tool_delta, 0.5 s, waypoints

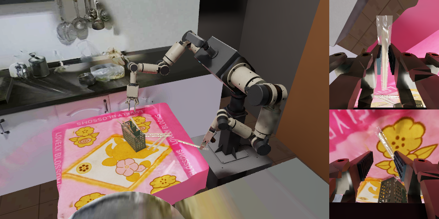R -244 1032 1510, -8 95 -29, 99 6 -9, 36. L 246 1115 1189, -27 95 12, -42 -1 -91, 10. Camera 1125, 0 56 83, 100 0 0

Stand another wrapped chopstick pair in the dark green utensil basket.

R508500512497497511501 L501499501500500500497
